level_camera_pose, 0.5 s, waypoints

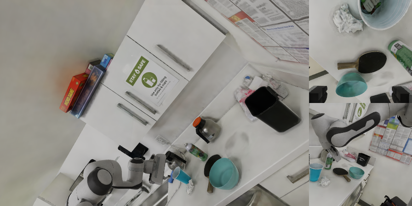R -446 442 920, 56 81 -21, 54 -16 82, 78. Camera 659, -14 10 99, 58 82 0
R389610480556581479554484582078

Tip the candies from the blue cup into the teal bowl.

R378620492561578485536489593078
